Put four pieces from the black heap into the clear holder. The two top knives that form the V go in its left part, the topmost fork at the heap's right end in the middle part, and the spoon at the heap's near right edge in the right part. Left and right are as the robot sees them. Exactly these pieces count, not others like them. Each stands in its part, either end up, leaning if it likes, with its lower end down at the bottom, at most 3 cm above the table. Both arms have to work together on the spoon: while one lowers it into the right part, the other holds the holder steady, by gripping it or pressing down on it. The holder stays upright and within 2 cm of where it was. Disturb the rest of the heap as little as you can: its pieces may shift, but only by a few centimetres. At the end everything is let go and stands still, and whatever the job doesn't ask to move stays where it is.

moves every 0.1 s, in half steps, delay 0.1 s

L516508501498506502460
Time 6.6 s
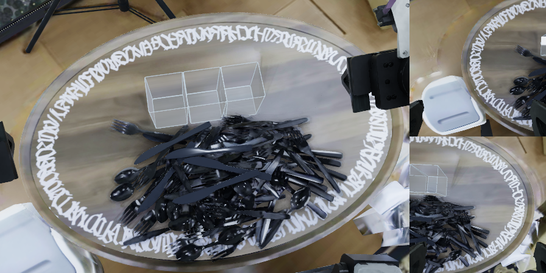C571 R563629315491587548598499520090 L429627289490587549598501519090

L532516502493514505460
L557528502488522508460
L569534500486528512475
L558528496488522510485
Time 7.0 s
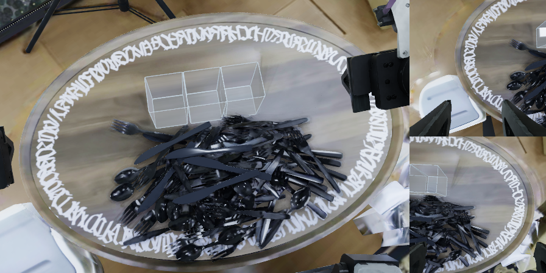C571 R563629315491587548598499520090 L435630290493589545599503510036

L556526496488522512500
L558526494487522514500
L550526495488520512500
L554532493486522512500
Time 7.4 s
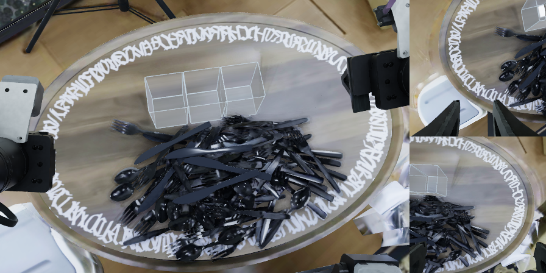C571 R563629315491587548598499520090 L447634290495591541599509492027

L556538496483522513500
L550538495484520511500
L556540496481522513500
L556540496481522513500
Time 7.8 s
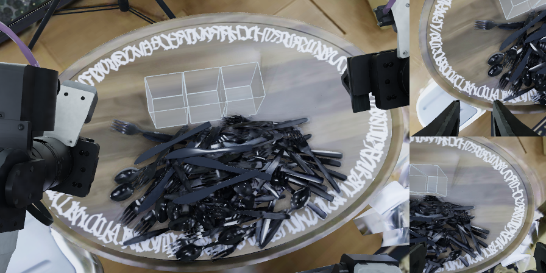C571 R563629315491587548598499520090 L458639290497593536596512477027

L549536496483520513500
L554538495483522513500
L556540494483522515500
L548534494483520513500
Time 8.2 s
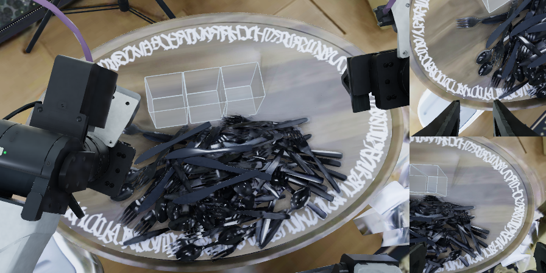C571 R563629315491587548598499520090 L468644290496596529591515462027

L554538495483522513500
L556536496483524515500
L549526496487522514500
L557526498485524514500
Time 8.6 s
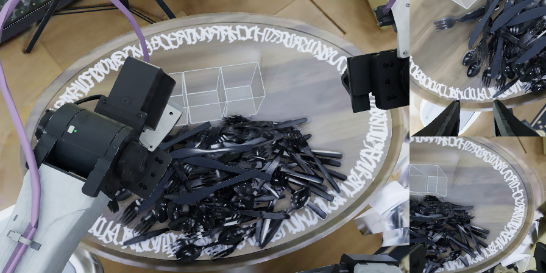C571 R563629315491587548598499520090 L478651290494598521584516448027

L557526500485526514500
L549522500488524512500
L553528497485528514500
L557530498485530514500
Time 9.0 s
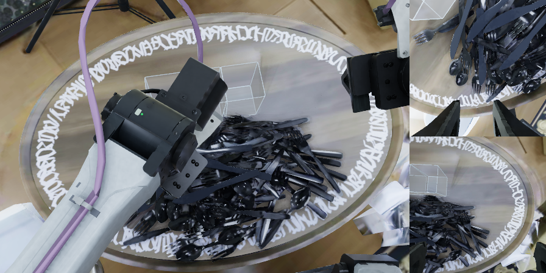C571 R563629315491587548598499520090 L488656291492598516576516437027

L551522499488528512500
L554530495483530513500
L554532495483532515500
L545526496483528513500
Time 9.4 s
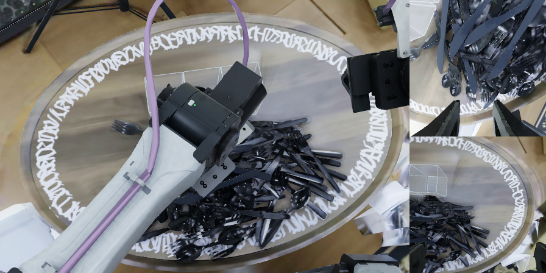C571 R563629315491587548598499520090 L498661291489599511565516426027

L550534491481532515500
L546536490481532517500
L542530491481528515500
L535534486481528515500
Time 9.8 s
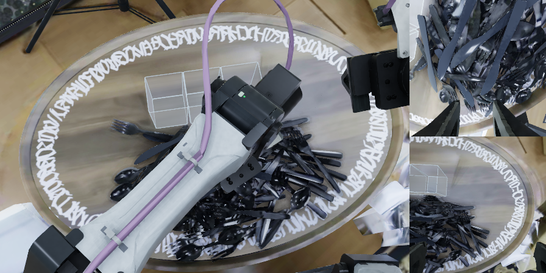C571 R563629315491587548598499520090 L507666293486599508554514417027

L523530486481524513500
L519526487484522511500
L511526486486520512500
L501526484486516510500
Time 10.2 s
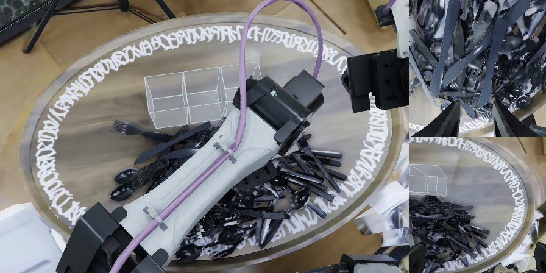C571 R563629315491587548598499520090 L514672293482598504542511410027

L495522485488514510500
L494522487488512508500
L494524487488510508500
L494526487488510508500
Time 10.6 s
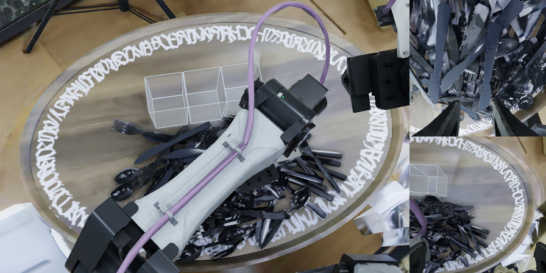C571 R563629315491587548598499520090 L515674293481598503537510408027

L492528486488508508500
L491528484488508508500
L491524484490506508500
L493518484490506508500
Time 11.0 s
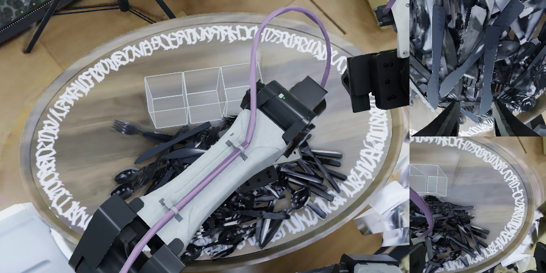C571 R563629315491587548598499520090 L515677293480598502535509407027

L492514486491504506500
L492512486491504506500
L492510486493504507500
L492510486493504507500
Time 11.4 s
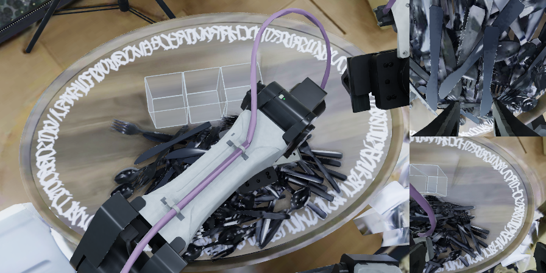C571 R563629315491587548598499520090 L515678293480598501534509406027

L492510486493504507500
L493510484491504506500
L491510484491504506500
L491510484491502506500
L491510484491502506500
L491510484493502507500
L490510486493502507500
L490510486493502507500
L491510484491502506500
L491510484491502506500
L491510484491502506500
L491510484493502507500
L490510486493502507500
L490508486493502507500
L492508486493502507500
L492508486493502507500
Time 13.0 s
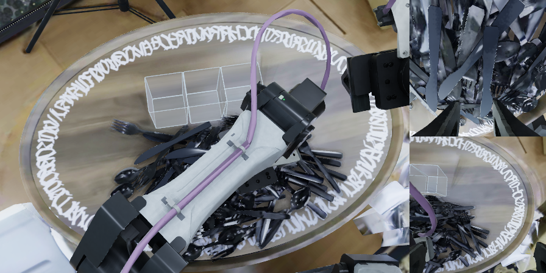C571 R563629315491587548598499520090 L515678293479598501533508406027

L492508486493502507500
L492506486493502507500
L492504486493502505500
L494504489493502505500
L494502491495502503500
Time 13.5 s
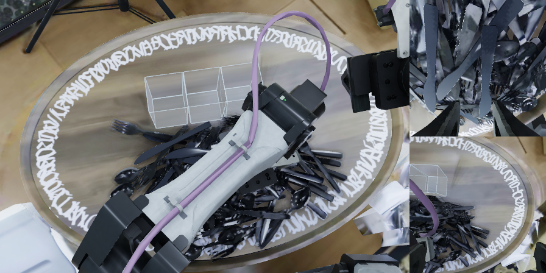C571 R563629315491587548598499520090 L514679292479598501533508406027

L494502491495502505500
L490520486495502505500
L489538484495502503500
L491536484495502503500
L495532491
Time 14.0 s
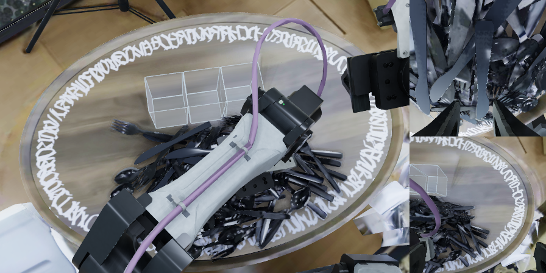C571 R563629315491587548598499520090 L513683290476597498533506406027

L502526498
L499528494
L501520496
L502514498
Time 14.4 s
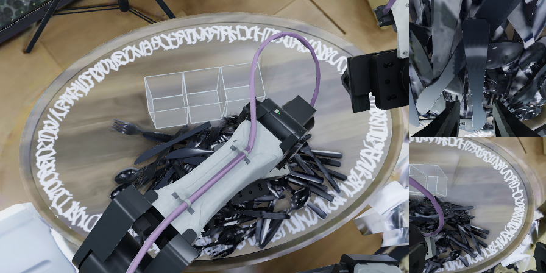C571 R563629315491587548598499520090 L512688289475597497533506406027

L502512500
L498512500
L498512500
L498510500
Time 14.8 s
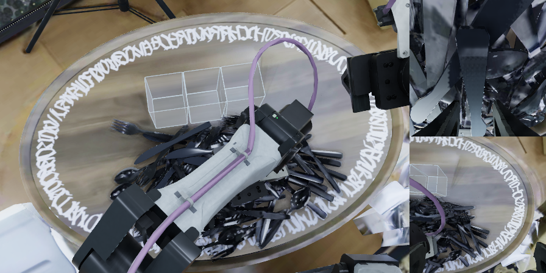C571 R563629315491587548598499520090 L512691289476597498532506406027

L498510500
L498508500
L498508500
L498506500
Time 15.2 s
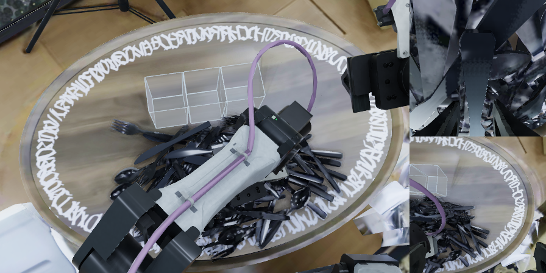C571 R563629315491587548598499520090 L512691289476597499532507406027

L496506499
L498506500
L498506500
L498506500
L498506500
R500500500500500500460 L498506500500502500473
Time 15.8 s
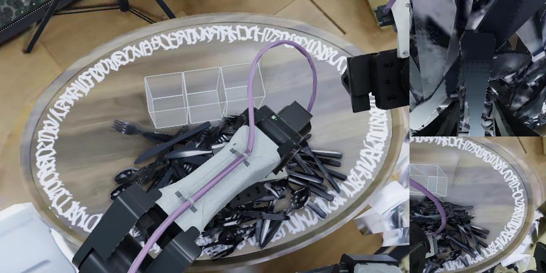C571 R563629315491587548598499520090 L512691289476597499532507406027

R500500500500500500460 L498506500500502500473
R500500500500500500460 L496504497500502500490
R500500500500500500474 L496502497500502500491
R500500500500500500482 L498502498498502500491
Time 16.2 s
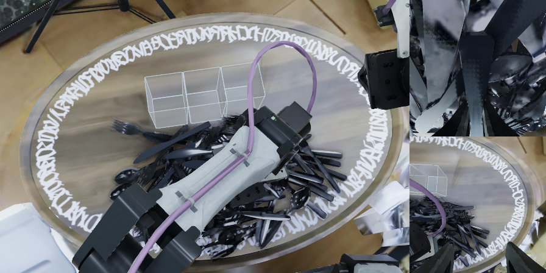C571 R563629315491587548598499520043 L511692289476597499532507406010

R500500500500500500495 L498502498498502498491
hold
hold
hold
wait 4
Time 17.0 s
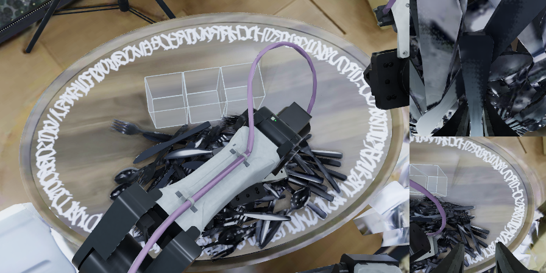C571 R563629315491587548598499520025 L511692289476597499531507405010

L500484498
L500468498
L500438500500500498491
L500410502503498496491
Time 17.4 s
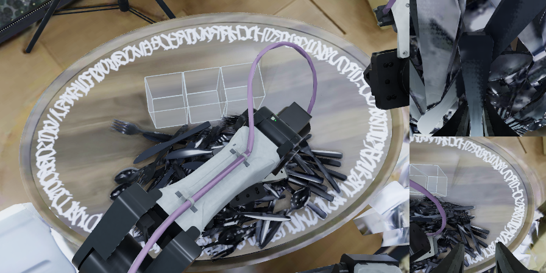C571 R563629315491587548598499520025 L511692289476597499531506405010

L498412502
L489404504510488492491
L480398511514480488491
L479404515517476487491
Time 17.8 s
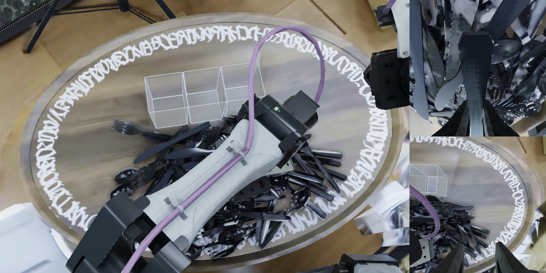C571 R563629315491587548598499520025 L512682290478598501532508406010

L477404524524470482491
L477406528526464478491
L476410532530460477491
L477412539533458473491
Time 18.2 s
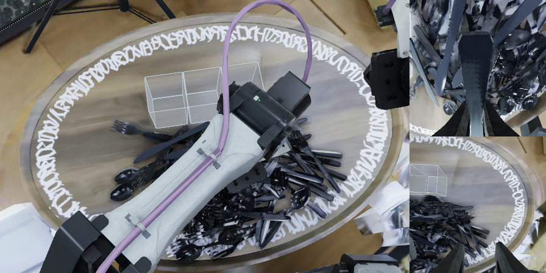C571 R563629315491587548598499520025 L510671294486599508544514411010

R498516500494496497500 L481416541535458472491
R496534497487492496500 L478422543535458474491
R492562497475486492500 L476430545535458474491
R489584496466480488500 L475434548535458474491
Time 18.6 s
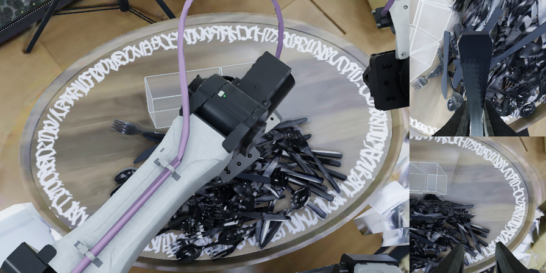C571 R562631315491589545598500521025 L507660299496598520562519423010

R489574494470480489500 L481446539530466481491
R490576490468480488500 L482446544530466479491
R492576486468478486500 L480446547532464479491
R492566486471480489500 L479450541530468481491
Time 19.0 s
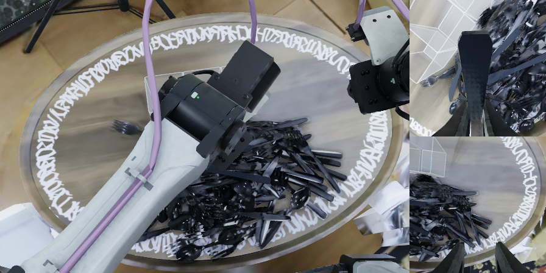C571 R561642315492595530596500529025 L505655304500595531574520436010

R492576486468478488500 L475446548532466479491
R492578486466478486500 L477444553534466478491
R490568486470480489500 L477450549532470479491
R490574486468478488500 L474450554534468478491
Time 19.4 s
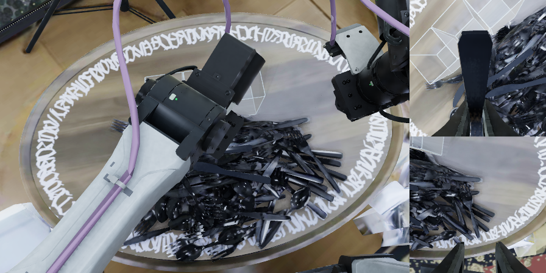C571 R559654314494599514593500537025 L502652309502592540584520449010

R492576486468478486500 L473450558535466476491
R494566487471478489500 L476450555532470479491
R494574487470478489500 L473452560534468478491
R496578487470478489500 L470454566536466478491
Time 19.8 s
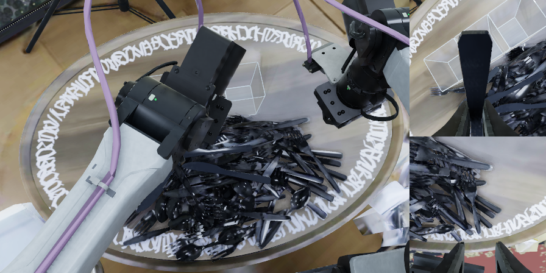C571 R558665313499600498589502545025 L498650315503587549591518462010

R494572487471478489500 L469458560534468478491
R495576485471478489500 L465456571539466476491
R499568484473480489500 L465456573541466477491
R501558484477484490500 L469454570538470478491
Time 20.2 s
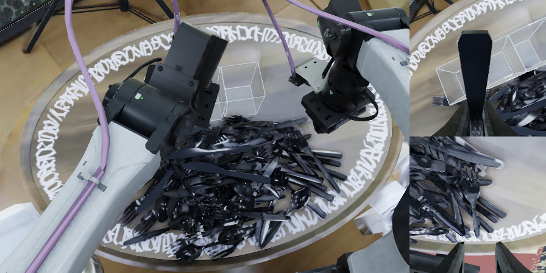C571 R557677312504599485585504552025 L494651323502582558596514476010

R503550482481486493500 L472452566536472478491
R503540480487488496500 L477452559534474480491
R503534480489490496500 L477460553531476483491
R503528480489492496500 L480464543527480486491
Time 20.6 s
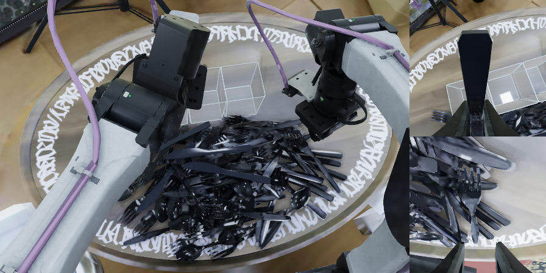C571 R557684311507598479583506555025 L491650330501575566599509488010

R503524484489492496500 L481466539522482488491
R501520482489492496500 L484468536522484490491
R501520482489492496500 L482470535520484489491
R501518480488492498500 L482476533518484491491
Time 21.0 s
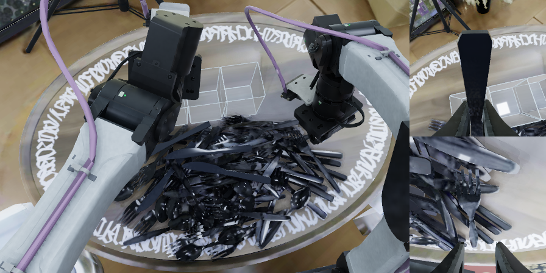C571 R558687311508597478583506556025 L489648334501571571600505494010

R501514482490492498500 L482478533518486491491
R501510482490494498500 L482482531518486491491
R501508482490494498500 L485484528513488494491
R501506482490494498500 L488484522511490496491
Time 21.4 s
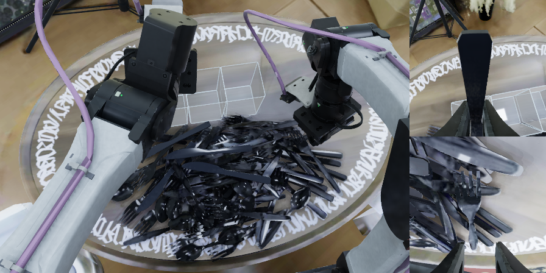C571 R558688311508597478582506557025 L488648336500568573600503497010

R501506482490494498500 L490480521511490496491
R501506482490494498500 L493478519513492496491
R501506482490496498500 L493476519513492496491
R501504480488496498500 L493478519511492496491
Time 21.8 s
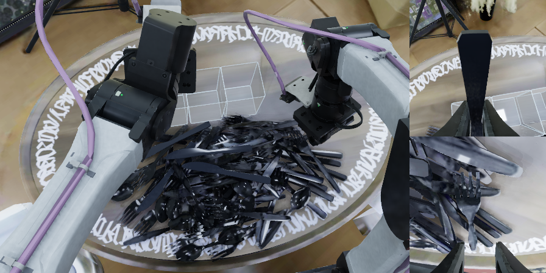C571 R558688311508597478582506557025 L487648336500568573600502498010

R501504480488496498500 L491480517511492496491
R501504480488496498500 L491480517511492496491
R501504480488496498500 L491480517511492498491
R501504480488496498500 L491480517511492498491
R501504482490496498500 L491480517511492498491
R501500484492496497500 L491480515509492497491
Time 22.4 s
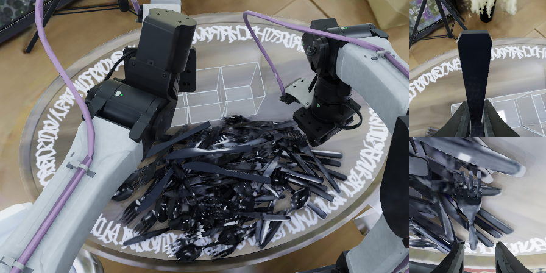C571 R558689310509597476582507557025 L487648337499567574600502499010

R500500488494496497500 L491480515509492497491
R500500490 L491480515509492497491
R501500492 L493480515509494497491
R501500492 L493482515509494497491
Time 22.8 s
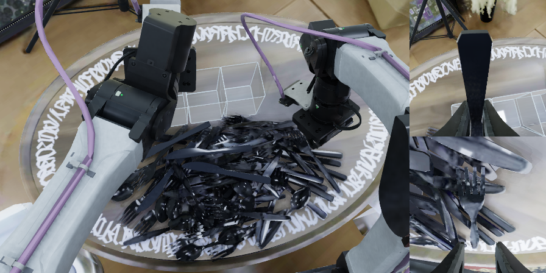C571 R558689309510596475581507558025 L487648337499567574600502499010

R501500492 L493482515509494497491
R501500494 L493480515509494497491
R501500494 L493482515509494497491
R501500494 L493480515509494497491
R499498494 L495480515509494497491
R499498494 L495480515509494495491
R501500494 L495480515509496495491
R501500496 L495480515509496497491
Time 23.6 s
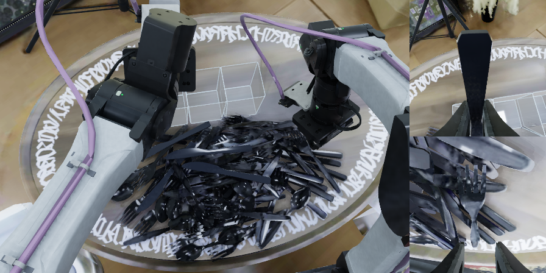C571 R558689309510596474581507558025 L487648337498567574600502500010

L496480513509496497491
R501500496 L496480513509496497491
R501500496 L498480514509496497491
R499514492 L498510512509496497491
R500528486500500500500 L498540510509496497491
R500530488 L499546508509496497491
R499530496 L501554506509498497491
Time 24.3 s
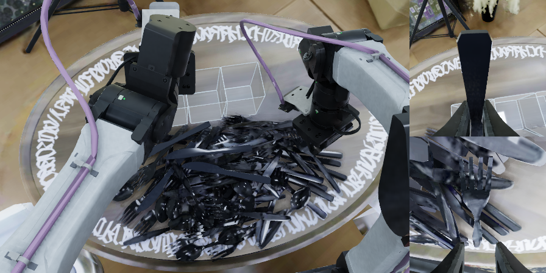C571 R558691306511595472581508558025 L487653336498568574600503500010

R497530506508502501500 L504548513513498496491
R495532505508502501500 L506552511513498494491
R495524507506502501500 L506532513513498496491
R496520511506502501500 L505522517513498494491
